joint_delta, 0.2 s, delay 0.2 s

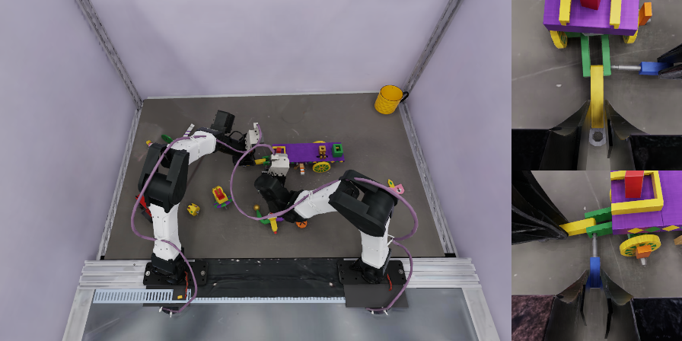R joints 58 109 48 29 46 36, 324 6 48, 92 12 -38, 4 -98 -19, 11. L joints -20 117 79 -24 45 53, 395 59 41, 7 -77 -63, -100 -9 1, 14. Camera -162 12 954, 49 4 -87, 0 -100 -4

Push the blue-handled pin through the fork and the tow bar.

R492497471566467463489 L500498493515497499486
